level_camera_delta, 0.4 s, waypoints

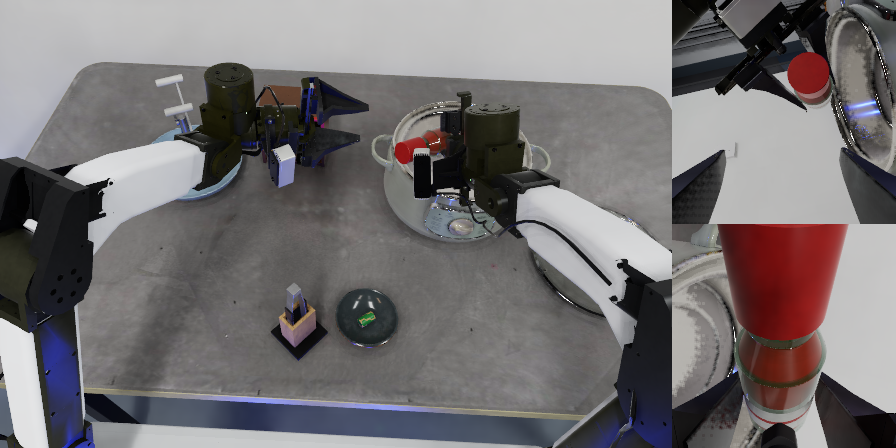R 182 533 551, -12 49 86, -10 -87 48, 42. L 35 479 525, 99 8 15, -11 98 18, 67. Camera 726, 1 81 58, 100 -1 0

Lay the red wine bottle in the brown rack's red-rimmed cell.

R473476490525490529458 L513499489476505508501
